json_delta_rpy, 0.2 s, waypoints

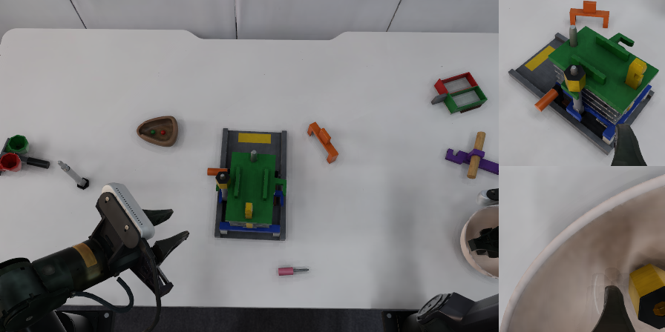R 159 -497 36, -2 1 -100, 14 -99 -1, 45. L 151 117 254, 50 -64 -59, -79 -62 1, 36. Camera -1 1 858, 38 0 -92, -1 -100 0

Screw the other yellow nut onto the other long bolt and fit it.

{"right": {"position": {"x": 0.2, "y": 0.0, "z": -3.0}, "rotation": {"roll": -0.2, "pitch": 0.2, "yaw": 0.9}}, "left": {"position": {"x": 0.0, "y": 0.0, "z": 0.1}, "rotation": {"roll": 0.1, "pitch": 0.0, "yaw": -0.1}}}
